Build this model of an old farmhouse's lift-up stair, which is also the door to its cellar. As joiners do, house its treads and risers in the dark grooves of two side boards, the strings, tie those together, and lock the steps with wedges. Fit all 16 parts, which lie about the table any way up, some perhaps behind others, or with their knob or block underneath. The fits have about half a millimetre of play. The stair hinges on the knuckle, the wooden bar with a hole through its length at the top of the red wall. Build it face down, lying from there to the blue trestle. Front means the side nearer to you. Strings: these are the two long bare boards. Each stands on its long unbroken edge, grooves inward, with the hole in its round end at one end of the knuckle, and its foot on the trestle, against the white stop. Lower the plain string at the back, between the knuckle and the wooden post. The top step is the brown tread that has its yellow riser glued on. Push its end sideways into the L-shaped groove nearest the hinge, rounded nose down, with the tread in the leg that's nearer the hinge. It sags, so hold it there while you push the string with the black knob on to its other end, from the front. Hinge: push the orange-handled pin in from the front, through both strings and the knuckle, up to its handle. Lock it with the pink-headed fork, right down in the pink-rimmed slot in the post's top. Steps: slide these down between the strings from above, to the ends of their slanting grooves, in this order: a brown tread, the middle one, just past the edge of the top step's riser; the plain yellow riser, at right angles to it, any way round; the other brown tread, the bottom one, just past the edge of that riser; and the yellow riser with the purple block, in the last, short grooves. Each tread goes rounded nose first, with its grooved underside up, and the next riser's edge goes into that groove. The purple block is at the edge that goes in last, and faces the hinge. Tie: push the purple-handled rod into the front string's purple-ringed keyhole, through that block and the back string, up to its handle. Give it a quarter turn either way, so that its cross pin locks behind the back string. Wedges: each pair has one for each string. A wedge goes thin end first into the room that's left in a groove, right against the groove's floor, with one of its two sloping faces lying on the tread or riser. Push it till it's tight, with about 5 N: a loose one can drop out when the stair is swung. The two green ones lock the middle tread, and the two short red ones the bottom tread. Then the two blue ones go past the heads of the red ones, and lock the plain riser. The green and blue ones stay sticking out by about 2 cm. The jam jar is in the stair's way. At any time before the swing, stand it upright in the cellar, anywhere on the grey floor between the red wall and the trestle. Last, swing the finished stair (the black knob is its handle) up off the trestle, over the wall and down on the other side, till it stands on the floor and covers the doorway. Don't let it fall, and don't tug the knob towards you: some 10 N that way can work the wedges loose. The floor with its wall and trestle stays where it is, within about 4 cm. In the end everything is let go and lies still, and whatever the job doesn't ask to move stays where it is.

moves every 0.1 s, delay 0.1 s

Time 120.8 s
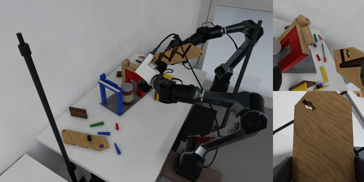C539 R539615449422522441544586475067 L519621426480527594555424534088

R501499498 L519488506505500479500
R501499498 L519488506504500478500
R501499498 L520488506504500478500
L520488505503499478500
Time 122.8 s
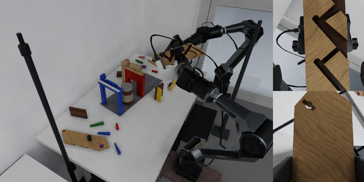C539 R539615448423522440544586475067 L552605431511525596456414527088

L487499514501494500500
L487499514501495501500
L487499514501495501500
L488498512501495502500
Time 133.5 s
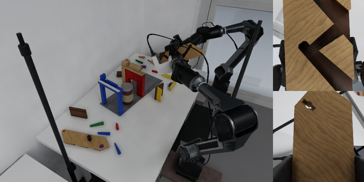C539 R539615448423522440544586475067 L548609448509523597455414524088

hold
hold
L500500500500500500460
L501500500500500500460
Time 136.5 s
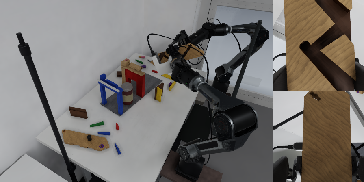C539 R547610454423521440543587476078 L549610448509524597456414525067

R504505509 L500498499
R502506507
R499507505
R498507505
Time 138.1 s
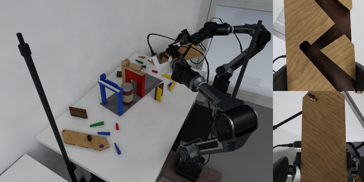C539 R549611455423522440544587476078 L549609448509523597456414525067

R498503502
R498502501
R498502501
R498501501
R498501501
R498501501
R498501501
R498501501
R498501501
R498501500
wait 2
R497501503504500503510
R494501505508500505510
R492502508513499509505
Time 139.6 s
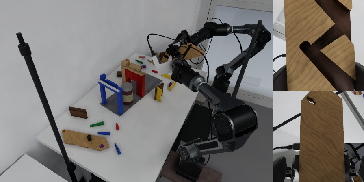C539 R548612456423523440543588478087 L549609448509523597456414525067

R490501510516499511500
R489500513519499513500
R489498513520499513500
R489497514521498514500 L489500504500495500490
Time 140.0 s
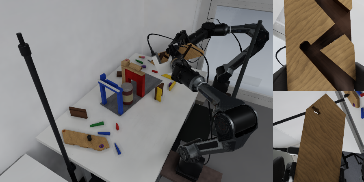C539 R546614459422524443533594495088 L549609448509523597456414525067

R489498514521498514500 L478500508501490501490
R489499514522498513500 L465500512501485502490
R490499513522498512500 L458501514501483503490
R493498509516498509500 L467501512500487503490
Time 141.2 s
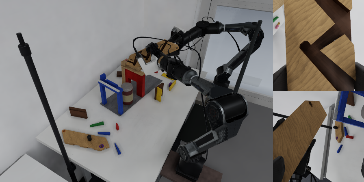C539 R539616469418528451506591542088 L519610456466520592454411502067

R498496504509499505500 L483497500499494506490
R498497504508499505500 L484497499499494507490
R499497504508499504500 L485497499499495507490
R499496503507499504500 L487497499499495507490
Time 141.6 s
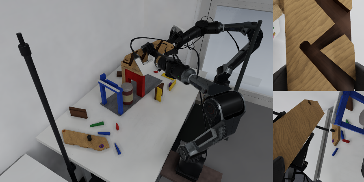C539 R538616470417529452502587549088 L513610456457520588455411498067

R499496503506499504500 L488497500499496506490
R499496503506499504500 L489496500499496506490
R499496504506499504500 L489495500499497507490
R499495503505499503500 L490495499499497507490
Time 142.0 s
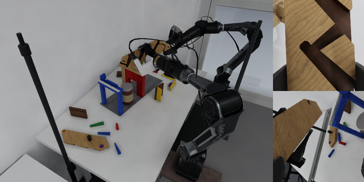C539 R537617471417530452499584554088 L510611456454519586455411496067

R500495501504499503500 L492495499499498507490
R500495500502499502500 L495494499499499507490
R501495500 L496494499498499507490
R501495500 L496494498498499506490
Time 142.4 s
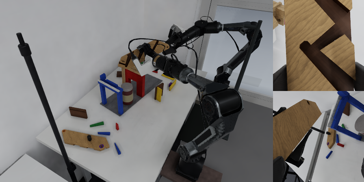C539 R537617472417530453499584555088 L509611456453519586456410496067

R501495500 L495495498498499507490
R501495499 L495494498499499506490
R501495499 L496494498499499507490
R501494499 L496494499499499507490
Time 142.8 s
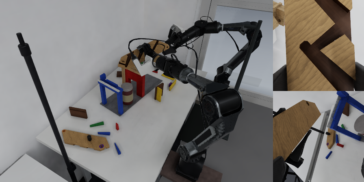C539 R537617472417530453499584555088 L509611456453519586456410496067

R501494499 L496494499498499507490
R501495499 L496495498498499507490
R502495499 L496495498498499507490
R502495499 L496495499498499506490
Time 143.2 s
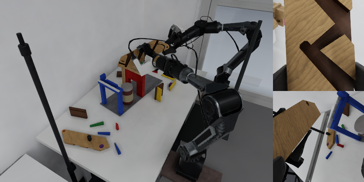C539 R536616472417530453499584555088 L509611456452519586456410495067

R502495499 L496495499498500506490
R502495498 L496495499498500506490
R502495498 L497494499499500507490
R502495498 L498495499498500507490
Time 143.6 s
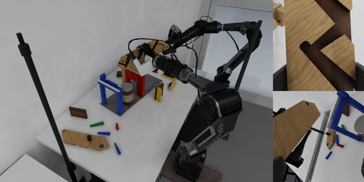C539 R536616472417530453499584555088 L509611456452519586456410495067

R502495498 L498495499498500506490
R502495498 L497495499498500506490
R502495498 L497495499498500506490
R502496498 L497495499498500507490
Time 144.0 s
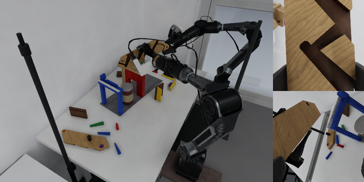C539 R536616472417529453498583555088 L509611456452519586456411495067

R502497499 L498495499498500507490
R502498499 L498495499498500507490
R502498499 L497495499499500506490
R501498499 L497495499499500506490
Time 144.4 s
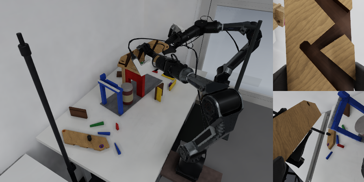C539 R536616472417529453498583555088 L509610456452519586456410496067

R501498499 L497495499499500506490
R501498499 L497496499498500506490
R501498499 L497496499498500507490
R501497499 L497496499498500506490
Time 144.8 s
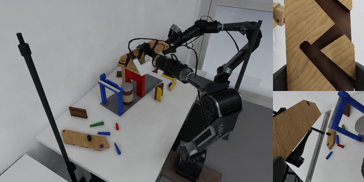C539 R536616472417529453498583555088 L509610456452518586456410495067

R501498499 L498496499498500506490
R501499499 L498496499498500506490
R502499499 L498496499498500506490
L497496498498500506490
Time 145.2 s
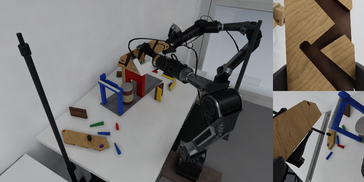C539 R536616472417529453498583556088 L509610456452519586456410495067

L497496498498500507490
L497496499498500507490
L498496499498500506490
L498497499498500506490
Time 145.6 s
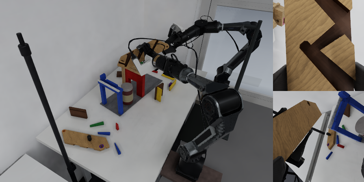C539 R536616472417529453498583556088 L509610456452518586456410495067

L497497499498500506490
R498501505507499503500 L482496496497492508490
R495502510514499506500 L466496493498485510490
R495502509512499506500 L468496493498486510490
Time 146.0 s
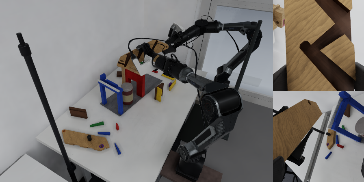C539 R537615472417529453496581559088 L507611456449519584457410494067

R492503512514498506500 L464494492498484511490
R490504515516498507500 L462493492497482512490
R489505518519498507500 L455495493496479514490
R489507519521497507500 L453498493494477514490
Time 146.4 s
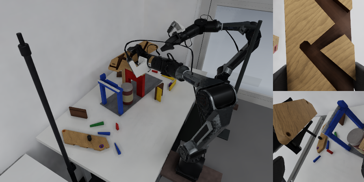C539 R535615475415530456487569572088 L495613455434517573462408488067

R490507518520497507500 L458504501493479515490
R491507516517497506500 L465506507492483515490
R492506513514498505500 L473504511492487515490
R494504509508499502500 L486494508494493513490
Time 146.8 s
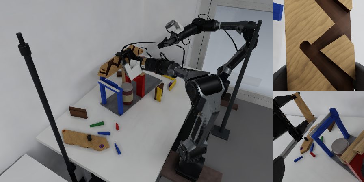C539 R533617480414532460478548585088 L479622456416519552471405487067

R495504508506499502500 L491489507495495514490
R495504508505500501500 L493486507496496515490
R495504507505500501500 L492487507495496515490
R495503506504500501500 L494486507496497514490
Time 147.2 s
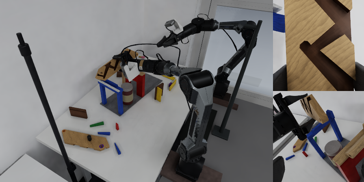C539 R533617482414533461476542588088 L476626459413518546474404488067

R495503506503500501500 L496483506497498514490
R495504506503500500500 L497480505497499514490
R496504506502500500500 L497479505497499514490
R496503506502500500500 L497478505497499514490
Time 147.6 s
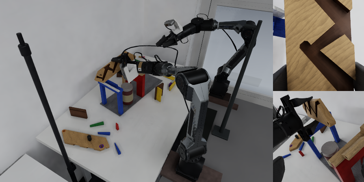C539 R532618483414533461474537589088 L474630460411518541476403490067

R496503505502500500500 L497477505497499514490
R496503504 L499475503497500514490
R497503503 L501473502498501513490
R497503503 L502471501498502513490
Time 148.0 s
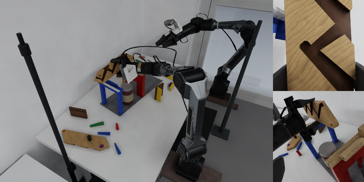C539 R532618484414534462473534590088 L472633461409517538478403491067

R498503503 L502470501498503513490
R498503503 L502470501498503513490
R498503502 L502470501498502513490
R497503502 L502470501499502513490
R497503502 L502470501499502513490
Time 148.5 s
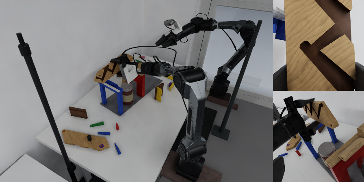C539 R532618484414534462473534590088 L472632462409517538478403491067

R498503502 L502470501499503513490
R498503502 L503470501498503512490
R498503502 L503470501498503512490
R498502502 L503471500498503512490
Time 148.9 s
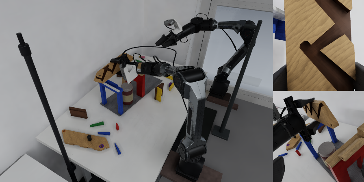C539 R531618484414534462473534590088 L472632462409517538478403491067

R498503502 L503471500498503512490
R498502501 L503470501498502512490
R498502501 L503471500498502512490
R498502501 L503470500498503512490
R498502501 L502471500498503512490
R498502501 L502471500498503512490
R498502501 L502471500498503512490
R498501501 L502471500498503512490
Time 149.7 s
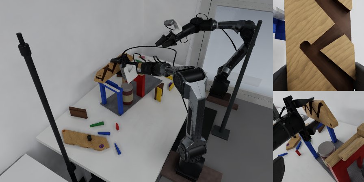C539 R531619484414534462474534590088 L472632462409517538478403491067

L502471500498502512490
L502473500499502512490
L502477500499502510490
L502481501499502508490
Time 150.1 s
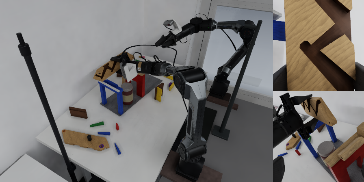C539 R531619484414534462474534590088 L472630462409514539482402491067

L502483500499502507490
L502484500499502507490
L502484501499502507490
L502485501499502507490
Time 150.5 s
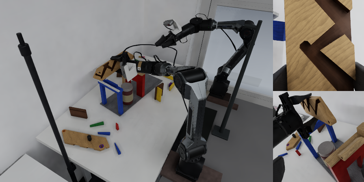C539 R531619484414534462474535590088 L472629462409513539483402491067

L502485501499502507490
L502485501499502507490
L502485501499502507490
L502485501499502507490
L502488500499501506490
L501492499499500504490
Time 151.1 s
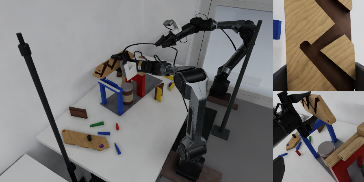C539 R531619484414534462474535590088 L473626462409509540487401492067

L500496499
hold
hold
R499501502503500501500 L497508505497497504490
R499501504505499502500 L494515508496494506490
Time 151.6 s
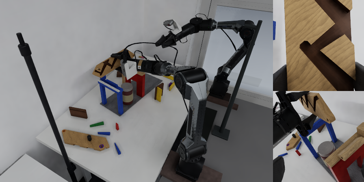C539 R531619484414534462474535590088 L472626462409508540488401492067

R498501505507499503500 L492519511495492507490
R498501505507499503500 L493518512496493506490
R499501505505499502500 L495511509498495505490
R499500504503500501500 L496507507499496505490
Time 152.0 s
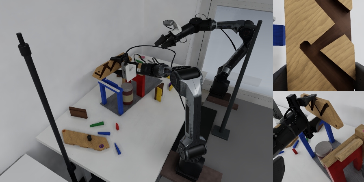C539 R531619485414535462472529591088 L470632465406505533493400497067

R499499503 L497505505499497505490
R500499502 L498504505499497505490
L499504505499497505490
L499504506500497504490
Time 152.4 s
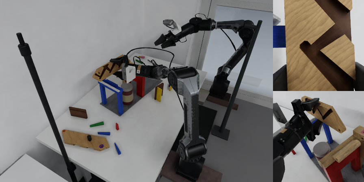C539 R530619486414535463471528592088 L469636466404502529497400499067

L499504505500497504490
L499502504500498504490
L500498502501499503490
L500496501
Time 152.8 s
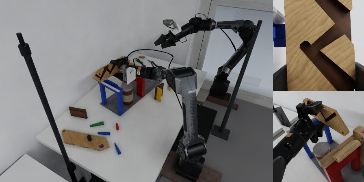C539 R530619486414535463472528592088 L468639467404501527499400500067

L501494501
L500495501
L500495501
L500495501
L501495501
L501495501
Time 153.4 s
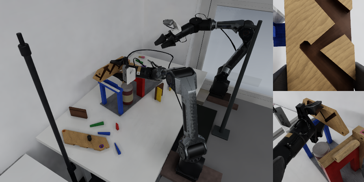C539 R530619486414535463472527592088 L468638467404500527500400500067

L501496500
L500497500
L500497500
L500497500
L500497500
L500497500
L500498500
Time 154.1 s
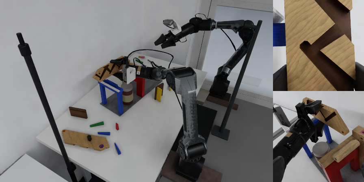C539 R530619486414535463472527592088 L468638467404499527501400499067

hold
hold
hold
hold
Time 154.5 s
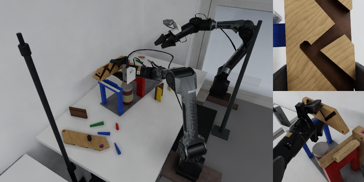C539 R530619486414535463472527592088 L468637468404498527501400499067

L500502502
L498504503
L498507505
L498506503
L498503501
hold
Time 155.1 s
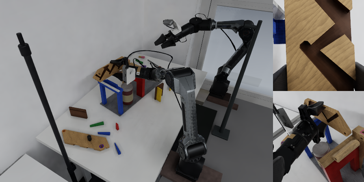C539 R530619486414535463472527592088 L468640469404499527501400499067

hold
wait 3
L499499499499498500490
L499499499
L499500498
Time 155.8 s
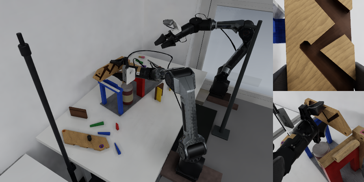C539 R530619486414535463472527592088 L467639469404498527502400499067

L499502498
L500503499
L500503499
L500503499
L500502499
L500502499
hold
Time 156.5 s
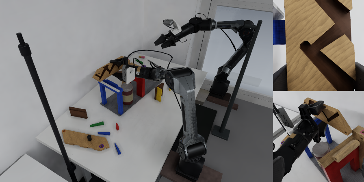C539 R530619486414535463472527592088 L467639469404498526502400499067

hold
hold
L500503500
L499504501
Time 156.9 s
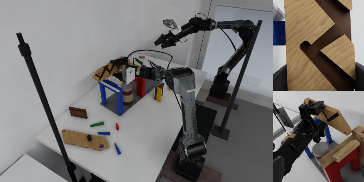C539 R530619486414535463472527592088 L467639469403498526502400500067

L499505502499500500490
L499505503
L499504503498500501490
L499504503
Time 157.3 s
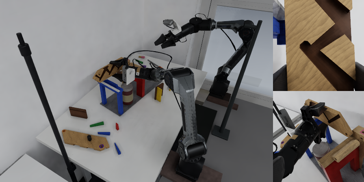C539 R530619486414535463472527592088 L467641469403499526501400501067

L498502503
L497500503
L497499503
L496498503
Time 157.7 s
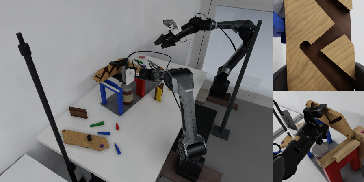C539 R530619486414535463472527592088 L466642470403499525502400502067

L498498503
L500499504
L502499506
L503500506
